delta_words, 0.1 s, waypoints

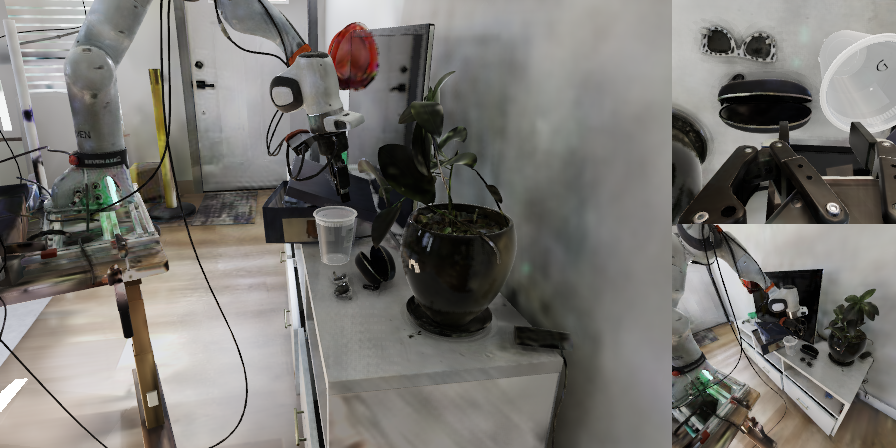R 16 358 1167, 19 98 4, -19 0 98, 55. Camera 567, 0 35 94, 100 0 0

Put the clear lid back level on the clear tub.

done
